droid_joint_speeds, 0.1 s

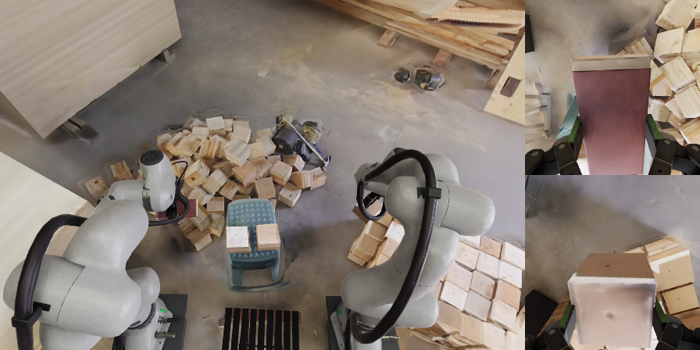R joints -13 13 -2 -140 5 147 -56, 446 -503 48, -9 6 -99, 62 -78 -10, 83. L joints 20 -26 -36 -159 -22 135 -92, 356 298 163, 0 0 -100, 99 11 0, 71. Camera -180 -15 1244, 54 -1 -84, 0 -100 2

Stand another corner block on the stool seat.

[0.20, -0.13, 0.10, -0.09, 0.00, -0.04, 0.49, 0.53, 0.00, 0.00, 0.00, 0.00, 0.00, 0.00, 0.00, 0.66]
